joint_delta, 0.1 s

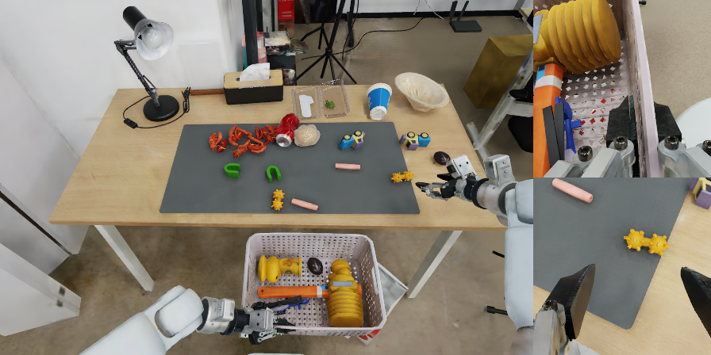R joints -64 -67 11 79 128 -27 -51, 554 -409 137, 71 26 -66, 38 -93 5, 65. L joints 50 51 -46 -138 -116 1 45, 214 -29 -18, 4 -82 -57, -99 3 -10, 4. Camera -3 -14 863, 62 5 -78, 2 -100 -5

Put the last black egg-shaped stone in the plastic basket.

R445508491443507522483505 L500500500500500500500496
